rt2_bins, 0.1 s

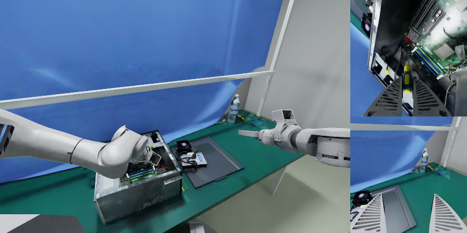R 316 -349 288, 88 2 -47, 1 -100 -2, 119. L 306 188 162, 67 13 -74, -70 45 -56, 25. Base. Camera -242 24 655, 89 -1 -45, -1 -100 0

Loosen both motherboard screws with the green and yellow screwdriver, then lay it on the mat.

0 128 128 128 128 128 128 3 128 128 128 128 128 128 255 128 128 128
